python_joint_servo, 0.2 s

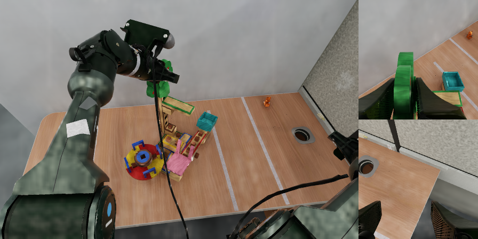R joints -62 66 -51 -3 48 4, 131 -410 199, 24 -47 -85, -89 -45 0, 58. L joints -6 88 -83 -27 54 38, 403 42 291, 57 -41 -71, -57 -82 2, 22. Camera -31 33 657, 59 -6 -80, -10 -100 0
right.servo_j([-1.090, 1.155, -0.890, -0.059, 0.843, 0.066])
right.gripper.move(0.058)
left.servo_j([-0.108, 1.534, -1.450, -0.475, 0.938, 0.669])
left.gripper.move(0.022)

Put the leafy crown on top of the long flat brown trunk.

right.gripper.move(0.059)
left.servo_j([-0.108, 1.526, -1.450, -0.475, 0.925, 0.673])
left.gripper.move(0.000)
